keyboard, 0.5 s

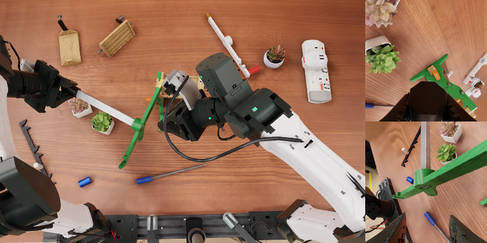R -40 642 200, -77 63 2, 42 49 76, 37. L -280 685 296, 47 84 27, 42 -48 77, 24. Camera 880, -1 95 30, 100 1 0

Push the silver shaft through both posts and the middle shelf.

R> a1 s1 x1 L> d1 r1 x24
